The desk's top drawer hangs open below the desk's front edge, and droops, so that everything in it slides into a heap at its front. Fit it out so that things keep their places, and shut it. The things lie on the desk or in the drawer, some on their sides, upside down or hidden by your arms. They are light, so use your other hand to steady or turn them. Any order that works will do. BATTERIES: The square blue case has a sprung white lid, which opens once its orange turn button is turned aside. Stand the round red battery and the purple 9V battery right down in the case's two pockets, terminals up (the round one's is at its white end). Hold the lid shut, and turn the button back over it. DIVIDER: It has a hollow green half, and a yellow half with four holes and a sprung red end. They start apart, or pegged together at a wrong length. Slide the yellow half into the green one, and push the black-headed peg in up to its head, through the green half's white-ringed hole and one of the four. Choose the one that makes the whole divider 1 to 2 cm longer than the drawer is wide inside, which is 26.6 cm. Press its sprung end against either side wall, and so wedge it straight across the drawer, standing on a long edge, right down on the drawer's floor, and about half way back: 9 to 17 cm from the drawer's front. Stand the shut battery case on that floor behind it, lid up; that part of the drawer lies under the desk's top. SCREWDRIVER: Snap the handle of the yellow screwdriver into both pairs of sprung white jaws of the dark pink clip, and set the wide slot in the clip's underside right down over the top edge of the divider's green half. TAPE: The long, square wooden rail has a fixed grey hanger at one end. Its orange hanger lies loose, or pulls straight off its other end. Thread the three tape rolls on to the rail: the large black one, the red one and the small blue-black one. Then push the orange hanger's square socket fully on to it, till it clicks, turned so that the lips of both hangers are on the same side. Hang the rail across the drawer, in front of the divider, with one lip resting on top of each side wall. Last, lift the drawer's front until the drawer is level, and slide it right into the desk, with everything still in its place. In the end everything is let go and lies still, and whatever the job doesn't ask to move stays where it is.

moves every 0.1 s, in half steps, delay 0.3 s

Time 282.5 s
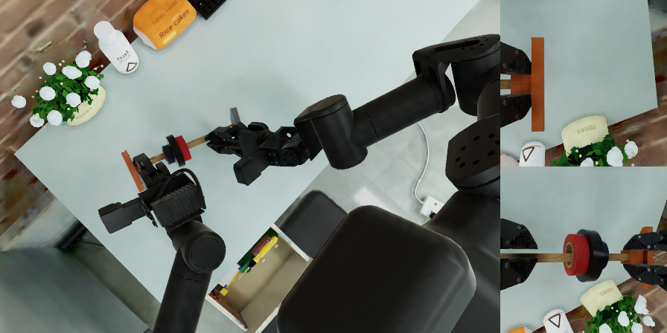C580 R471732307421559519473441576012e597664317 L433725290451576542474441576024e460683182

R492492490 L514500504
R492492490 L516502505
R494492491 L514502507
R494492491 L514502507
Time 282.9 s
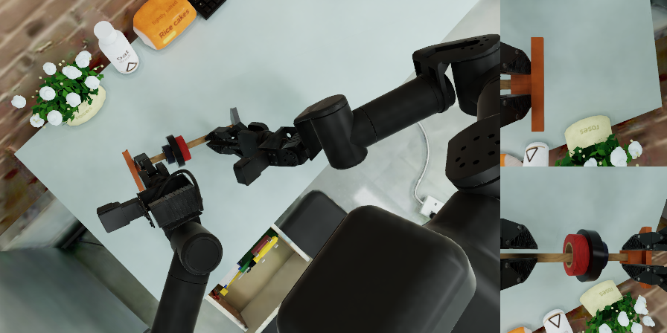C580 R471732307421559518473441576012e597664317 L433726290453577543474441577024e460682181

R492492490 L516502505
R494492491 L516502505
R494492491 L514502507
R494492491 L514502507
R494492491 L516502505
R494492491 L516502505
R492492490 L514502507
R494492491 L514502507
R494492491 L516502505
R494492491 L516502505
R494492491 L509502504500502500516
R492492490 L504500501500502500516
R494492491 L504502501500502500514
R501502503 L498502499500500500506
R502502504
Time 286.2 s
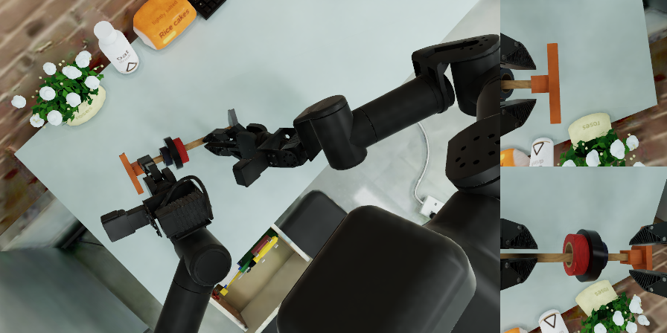C580 R470730306420558517474441577012e596664317 L438717286453577544475441577038e459682178

R525500483499498497490 L503470452498508503500
R551498469498494496490 L479492445497514505500e481474423
R567500456496492495490 L462502437496514507500e479464412
R547502469496494495490 L474500456498508503500
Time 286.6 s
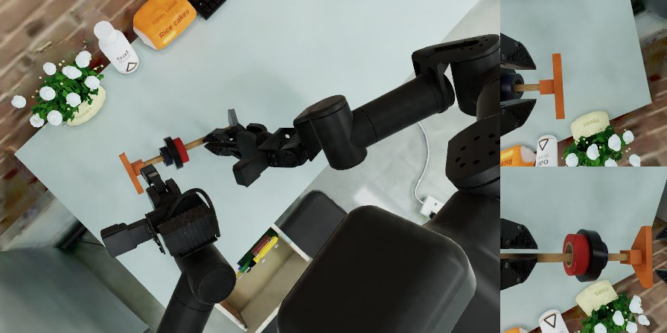C580 R470730306420558517474441576012e597664317 L442709278454577544477442578038e457679173

R545502465496494495490 L474504459497510505500
R552498460496494495490 L473506454496516507500
R563502451494492494490 L463508440492516509500
R545502465497494498490 L476504460494510506500
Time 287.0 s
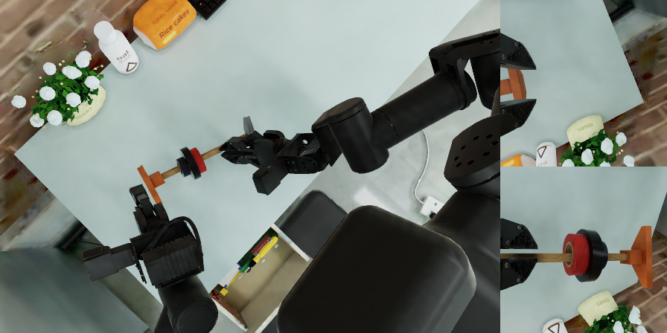C580 R480730300422561513469443576012e604659318 L436710268455577546486443581038e452673158

R543504464497494498490 L482506469496512507500
R550504454495492497490 L487508470496520507500
R559506443494492494490 L480512458492522509500
R542506461496494495490 L486506474493514507500
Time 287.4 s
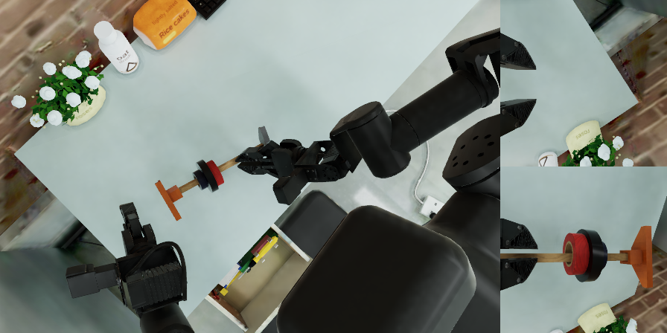C580 R490729293423563509464445576012e610654318 L431711260457576548497445584038e448662146

R541506460493494496490 L491508477494512506500
R546506451495492497490 L494510477495518508500
R557510439494490494490 L488514471492520509500
R539508456494494494490 L494510480494514506500
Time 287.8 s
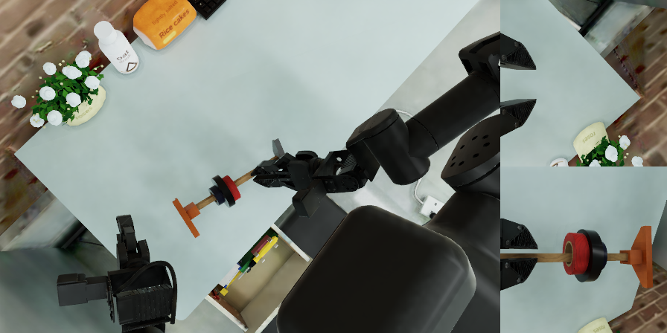C580 R499730285424565504459448575012e614649318 L428713254459576550510449585038e445651139

R537506458493494496490 L495510482496514507500
R546506449495492497490 L498512482495518508500
R557510439494492494490e523488487 L495516475492520509500
R541506455493494496490 L495510482494514506500
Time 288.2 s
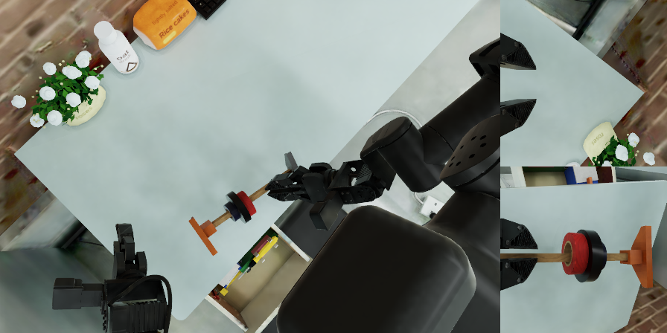C580 R507731276426567498454452575012e617646317 L427715250462576553523453585038e444643135

R540506457493494496490 L494510484493514507500
R545506453495494497490 L498512484493518507500
R556510436492492495490 L493512481493520510500
R540506454493494496490 L494508487496514507500
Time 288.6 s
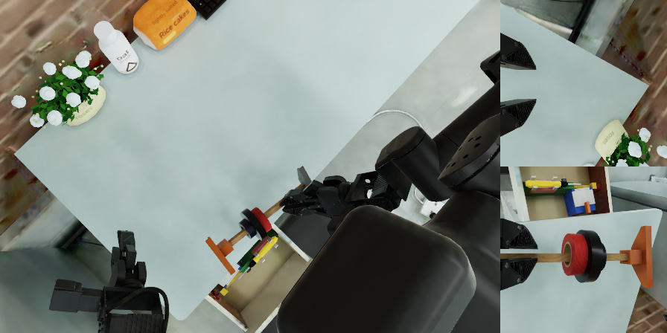C580 R516732268427568492450455574012e620644316 L426718246465576554536458583038e443637133

R537512455496494495490 L495510485494512506500
R538518446496492495490 L497510483495518508500
R548526434493492493490 L493512481493522510500
R532518454494494494490 L493510486493514507500
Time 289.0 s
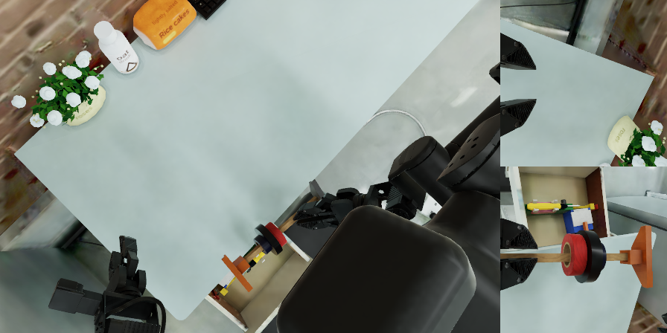C580 R524734259429570487445458572012e622643315 L426720243468577555548463580038e443633131

R522526455494494494490 L494508487495512508500
R517540449496494495490 L495510485495518508500
R522550438494492494490 L495514478492520509500
R514532457495494497490 L495508485496512507500
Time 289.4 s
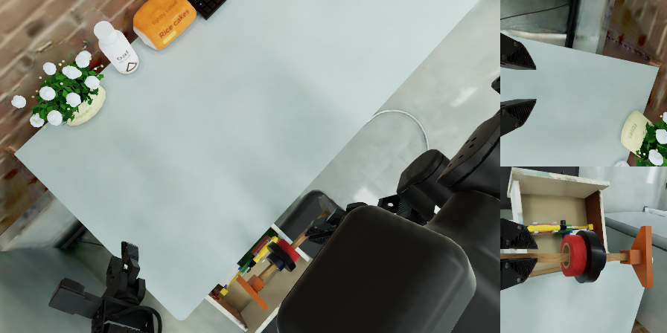C580 R530738250433572482440462571012e623646312 L425722241470578556559469574038e443630130

R500536464497496498490 L496508488496514507500
R490552460498496496490 L497512483493518507500
R489562455499496494490 L494514480492520509500
R491540470e493538471 L493506488496514507500
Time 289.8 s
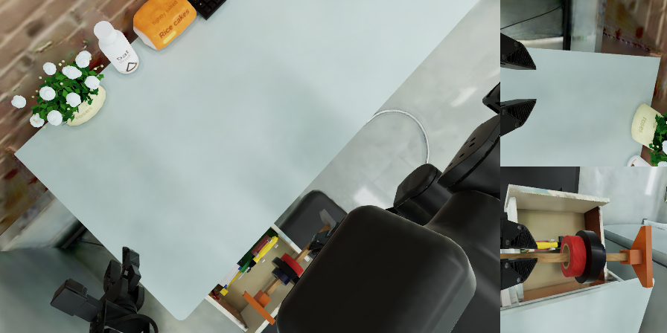C580 R533746242435573478437465569012e622653308 L425724238473578556569475568038e443627130

R487540472498496499490e491536470 L493508488496514507500
R481554471498496496490 L494510484495518508500
R476562467 L493512481493520510500
R481540478 L494508487496512507500
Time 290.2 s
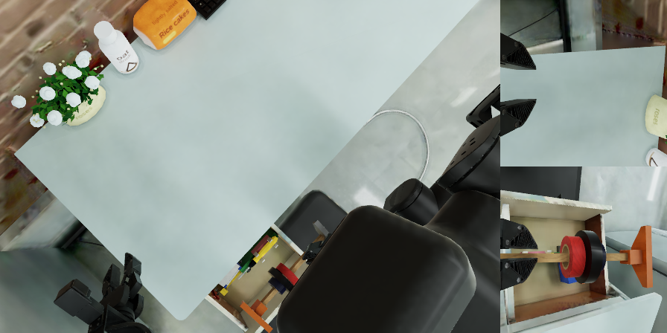C580 R531756235438575476434466567012e619662303 L425727234476579556578481560038e443625129

R483542479499498497490 L496508488494512506500
R477554473499496497490 L497512483493520507500
R473560465498496496490 L493512481493522510500
R483540475 L493506486496512507500
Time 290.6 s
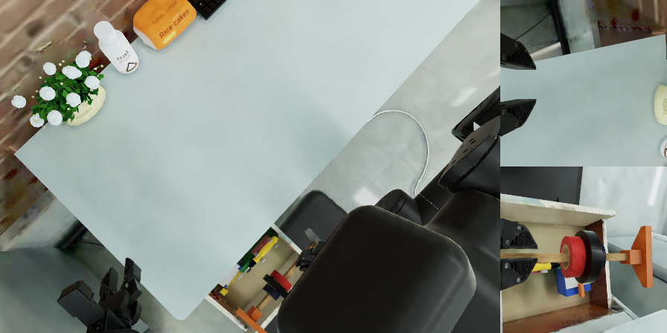C580 R528767230440576475432468566012e615670297 L424729231479580556585488551038e443624129

R485542476 L497508486496514507500
R484554473498498499490 L497512483495518508500
R483556475499496497490 L497516479493518507500
R487538480 L498512484494514506500
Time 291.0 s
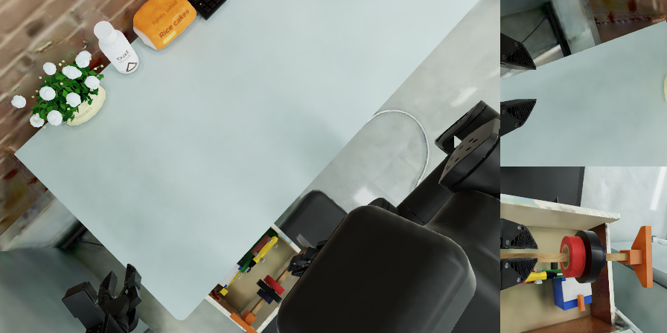C580 R524777226442577474430470565012e609677292 L424731229482581555592494539038e443623129

R491530485 L498506492498506503500
R497530486
R498528489
R498520489
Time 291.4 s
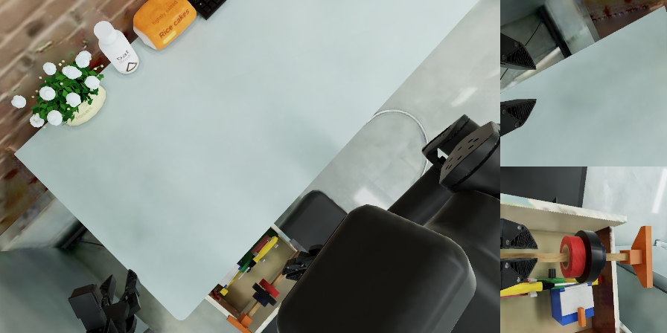C580 R521786223443578473429470564012e604682287 L423733226484583554596500529038e443623129

R498516489
R498514489
R498512489
R498512489
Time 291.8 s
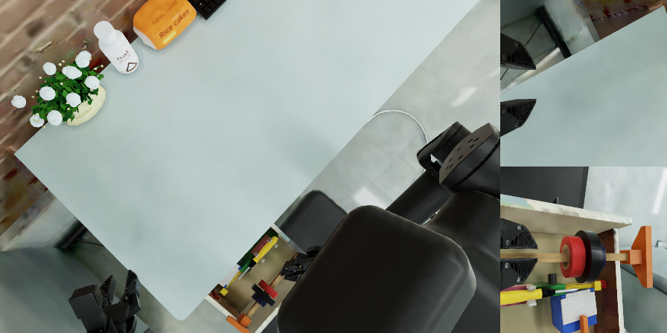C580 R520792222443578473429470564012e601684285 L423733226484582554596500529038e443623129

R498514492
R498508492
R500502493
R500498493
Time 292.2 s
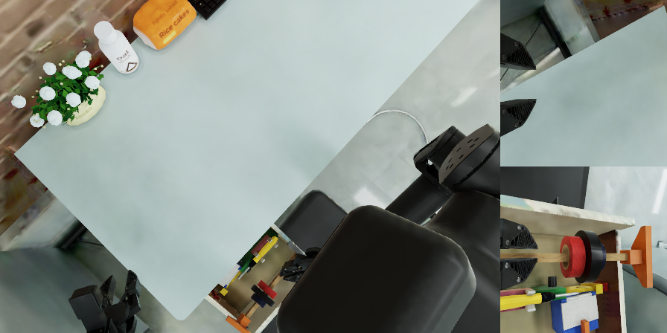C580 R520795221443578473429470564012e600685283 L423733226484582554596500529038e443623129

R500498493
R500498493
R500498493
R500498493
R500498493
R501498496
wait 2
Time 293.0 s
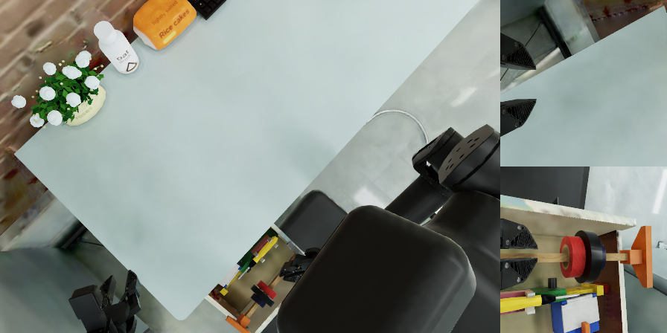C580 R520795221443578473429470564012e599685283 L423733226484582554596500529038e443623129

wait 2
R498514503
R495528508503502502490
R493534514506502502490
R493532514
R492524516506500502490
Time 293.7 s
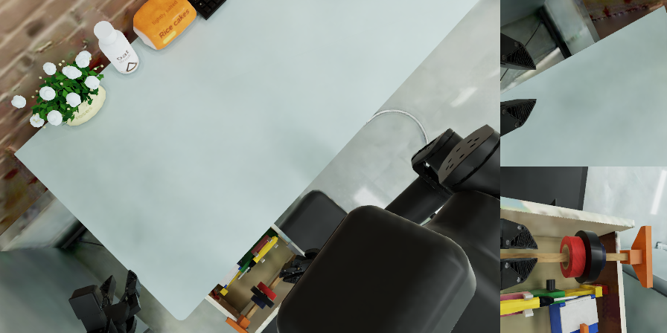C580 R520797220443577472429470564012e598686282 L423733226484582554596500529038e443623129

R495518518506502502490
R495514511508504498490
R495514508511506495490
R494516506511504498507
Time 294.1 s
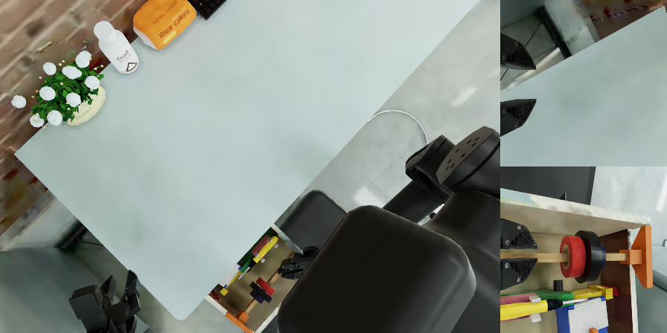C580 R519802223442578475430468563012e595687279 L423733226484582554596500529038e443623129

R495516504509504501500
R499514504506502499500
R502512501504500501500
R499514502505500503500
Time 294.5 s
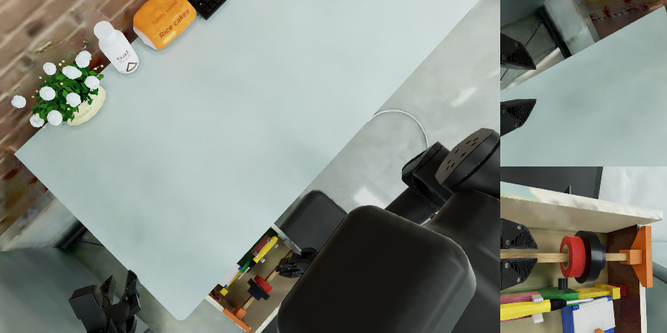C580 R518805224443580482431465563012e594688276 L423733226484582554596500529038e443623129

R500514500
R501508498
hold
hold
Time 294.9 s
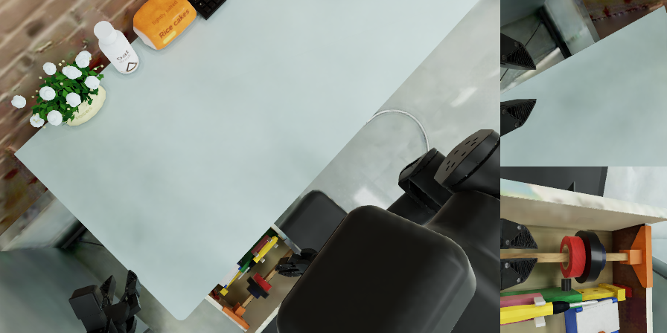C580 R517808224442580485432462563012e592689273 L423733226484582554596500529038e443623129

hold
hold
R500500500502500501514
R500500500502500501514
R503502499500500500511
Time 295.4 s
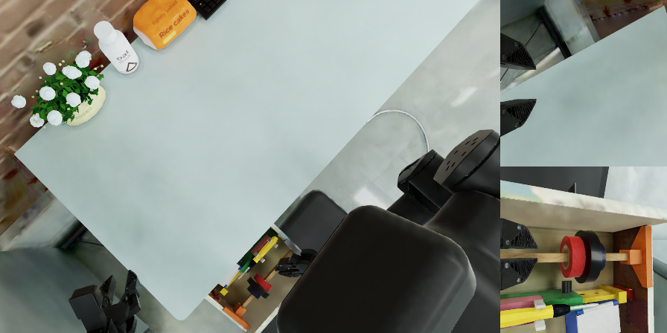C580 R518808224442580485432462563012e592689273 L423733226484582554596500529038e443623129

R504504501
R503504502
hold
R503502502
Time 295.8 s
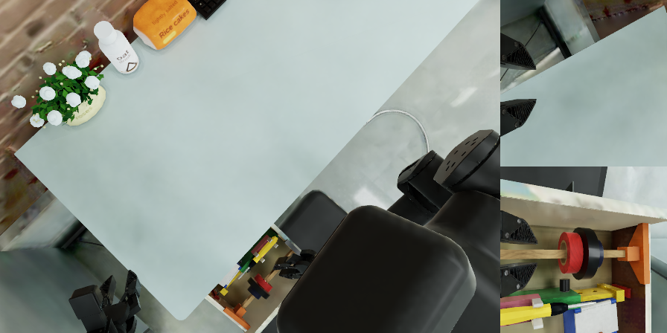C580 R517808224441579485432461562024e591690272 L423733226484582554596500529038e443623129

R503502502
hold
R503502502
R503502502
hold
R509492504 L526504486499504502500
R514484504 L553508470498510503500
R519480503 L571514461496514502500
R513484502 L550510471497510501500
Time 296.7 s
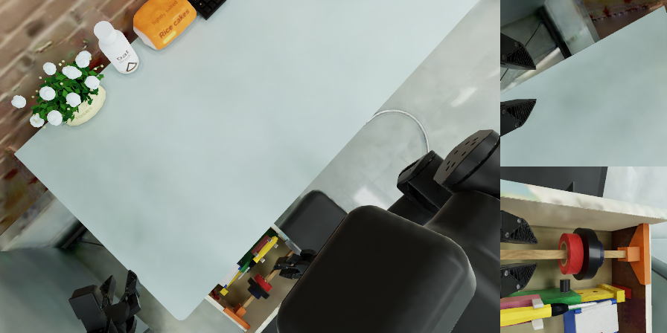C580 R517808224441579485432461562025e592689273 L424733225483582554596500529038e443622129

R513484502 L549510473497508501500
R515480503 L557510468499510502500
R519478503 L571514461497512501500
R513484502 L550510471497508501500
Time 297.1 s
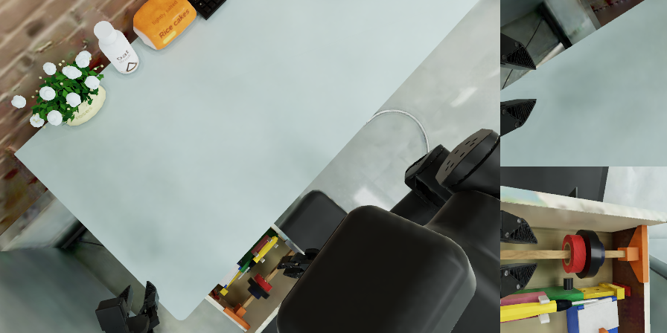C580 R520804225441579485432461563025e595688275 L434735219486583554598503521038e444618127

R512486503 L551508474499508502500
R516482505 L557508468499512504500
R519480508 L570514460497512501500
R514486504 L549510473498508499500
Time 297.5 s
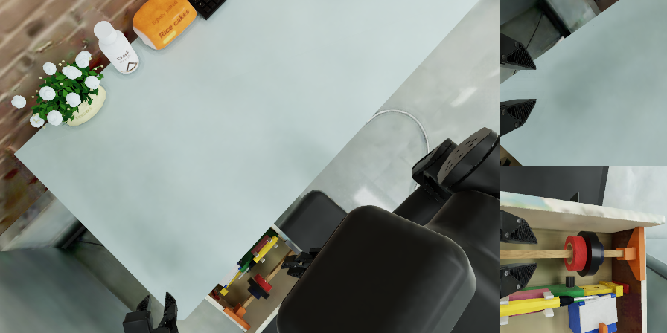C580 R522801225441579485432461563025e599686278 L445737213488583554599505514038e445615127

R514484512 L549508473497508501500
R518482519 L557508468498510503500
R522480524 L569512461499512502500
R515486517 L550510471497508501500
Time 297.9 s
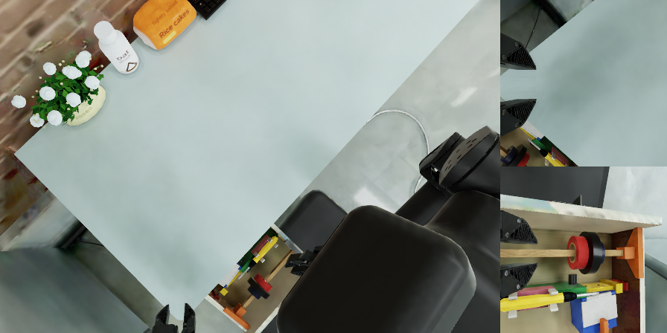C580 R525797227441579485432461563025e602684281 L455739207490583555600508506038e445615126

R512486522 L551512474497508501500
R513484530 L558512474501512503500
R518484538 L569516464499514502500
R510488528 L549514473497510501500
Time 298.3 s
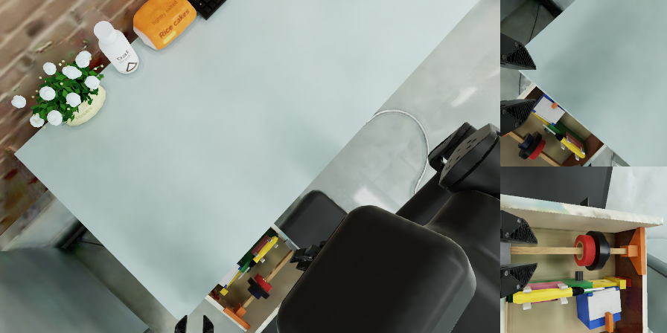C580 R529794230441579485432462562025e606681285 L466740201492584554599510498038e446615126

R508488527 L548520479497510501500
R509484530 L555526479499514504500
R514484538 L565532474499516504500
R508488527 L546524480499512502500
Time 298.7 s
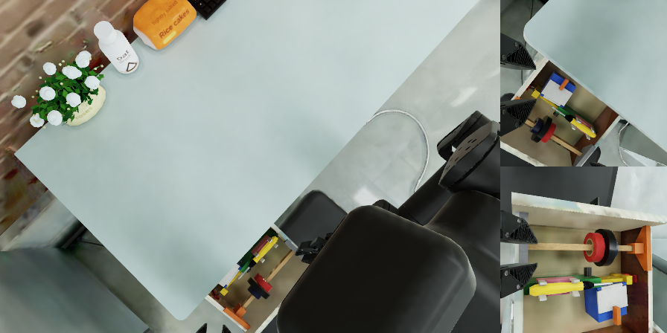C580 R532791236441580485432462562025e609678289 L477743196496584554599512489038e447619125

R509488530 L543530485501512503500
R511484531 L548542489501518506500
R514484540 L559550486499520504500
R508488527 L540534490499514504500
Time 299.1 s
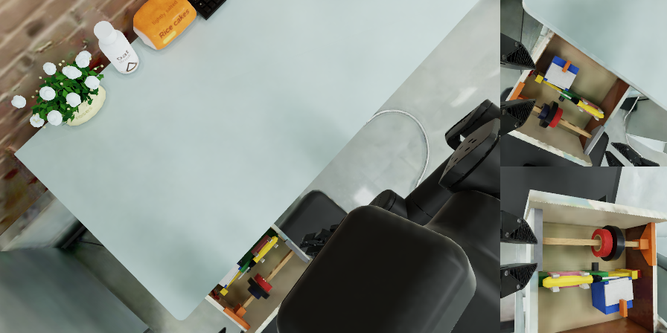C580 R535789241441580485432462562025e612674294 L487748192499583555597515479038e449626124

R508488527 L537538495501514503500
R511484531 L542550499501518506500
R514482540 L549558499503520507500
R509486530 L536540500502514504500
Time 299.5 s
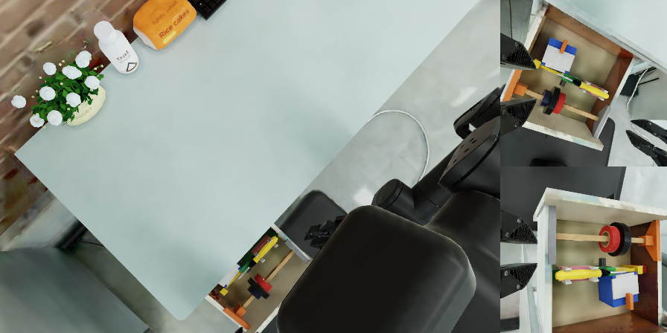C580 R538786247441580485432462562025e614670298 L496756190503583555593519467038e452635123

R508488527 L532544499499514504500
R511484531 L535554501500518507500
R512484539 L540560505502520508500
R507488529 L527544503501514506500e532538502
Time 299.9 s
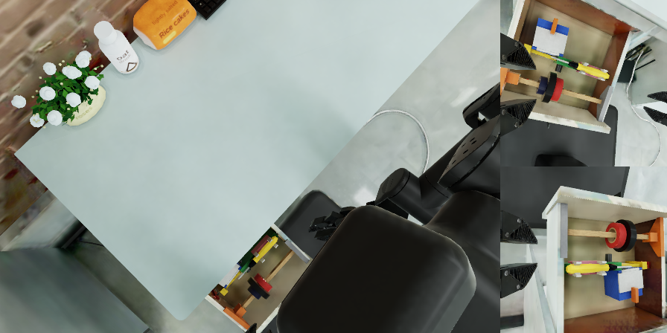C580 R541783252441580485432462562025e616666301 L504766190507583556587523456038e457645124

R500494514 L521548504499510509500e536540504
R498496503 L522560503497510512500
R496498502 L532560506498512511500
R498498503 L521546504499510509500
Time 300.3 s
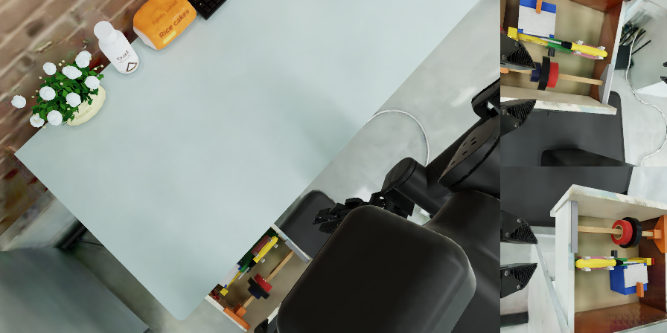C580 R543781258442580485432462562025e618662304 L511776190509583556580528446038e463655125

R498498503 L509540504497504512500
R498498503 L502538504496502514500
R496498502 L506532506498500511500
R496498502 L503528502499500509500
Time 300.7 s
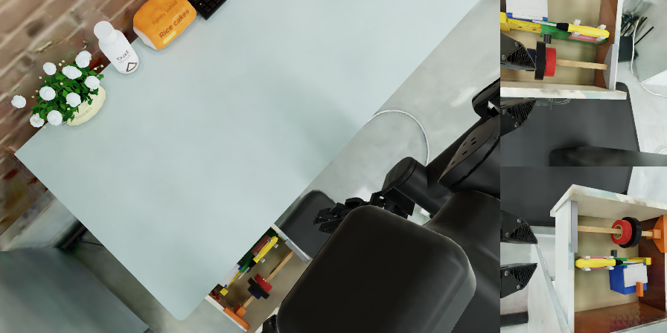C580 R543781258442580485432462562025e618662305 L516787191507584553573532440038e470664128

L503522502497500508500
L503516502498500506500
L503514502499500504500
L502516501498500506500
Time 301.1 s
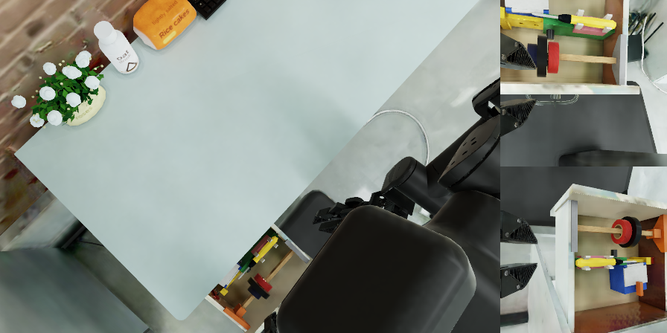C580 R543781258441580485432462562025e618661305 L516793191500586552570537439038e474669130

L501514503498500506500
L503512502
L502508501
hold
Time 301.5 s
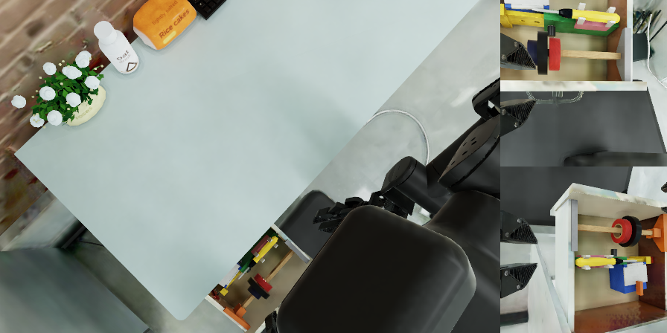C580 R543780258441580485432462562025e618661305 L517796191497586551569539438038e477671132

hold
hold
hold
hold
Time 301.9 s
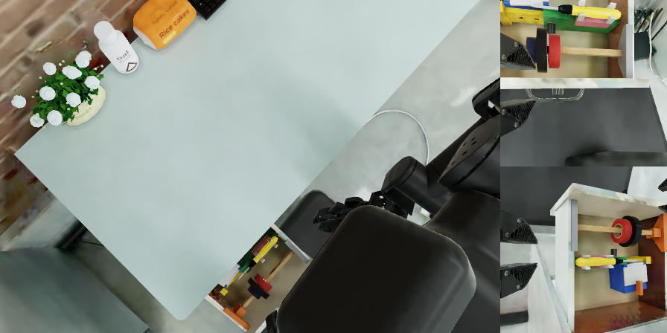C580 R543780258441580485432462562025e618661305 L517798191496586550568539438038e478673133

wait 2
L494516506
L489534509499500502500
L487526508
L487522508
L488526507
L486526510
L491516506
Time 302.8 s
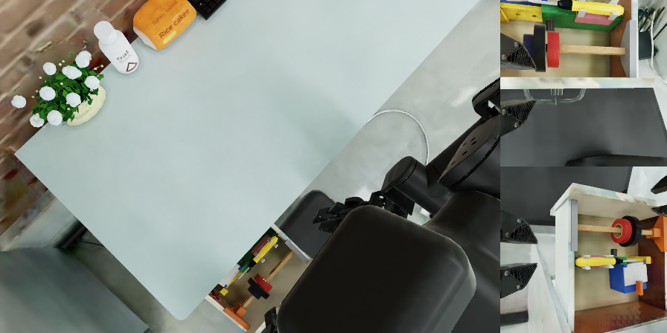C580 R543780258441580485432462562025e618661305 L516802193496586550568539438038e480675135

L492512504
L492514504
L491516506
L491514506
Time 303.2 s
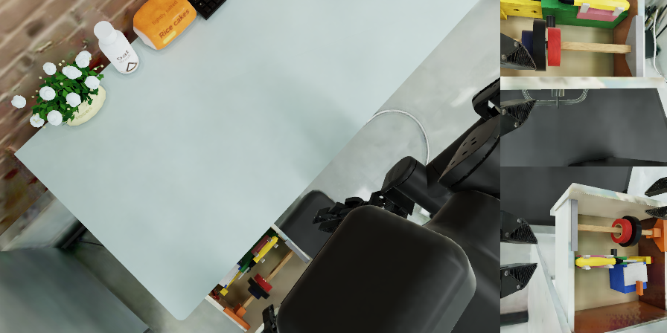C580 R543780258441580485432462562025e618661305 L515806194496586550568539438038e481677138

L492514504
L492514504
L493508503500500500461
L495504504500500500461
